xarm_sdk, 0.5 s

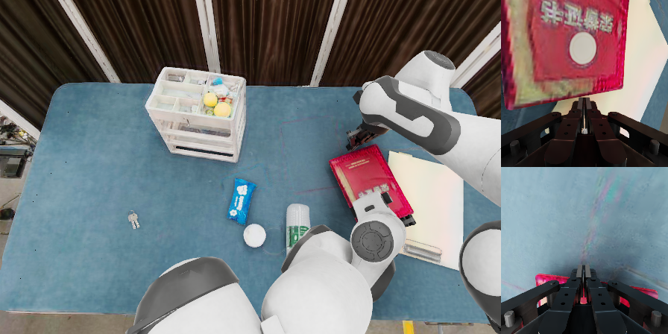R 654 -267 50, -16 26 -95, 40 -86 -30, 1. L 426 -364 49, 28 -48 -83, 35 -76 55, 1. Camera 237 -5 864, 37 3 -93, 9 -100 0
right.set_servo_cartesian([654.1, -266.7, 50.5, -162.3, 2.2, 25.5])
right.set_gripper_position(14)
left.set_servo_cartesian([425.6, -363.9, 48.5, 146.5, -2.7, 26.6])
left.set_gripper_position(14)

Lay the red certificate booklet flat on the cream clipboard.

right.set_servo_cartesian([644.9, -341.5, 48.9, -161.9, 4.0, 15.0])
right.set_gripper_position(10)
left.set_servo_cartesian([428.6, -388.3, 51.7, 146.1, -3.3, 16.1])
left.set_gripper_position(0)
